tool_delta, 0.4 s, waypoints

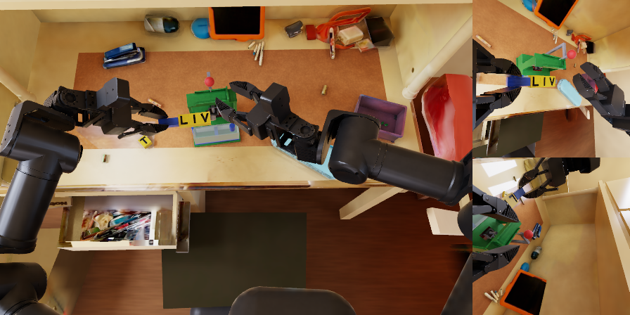R -23 741 413, -73 29 62, 65 -2 76, 45. L -183 794 369, 70 70 17, 13 11 -99, 20. Camera 974, 0 94 33, 100 0 0

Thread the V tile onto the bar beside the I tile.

R514500506497504504500 L497444487503501501480
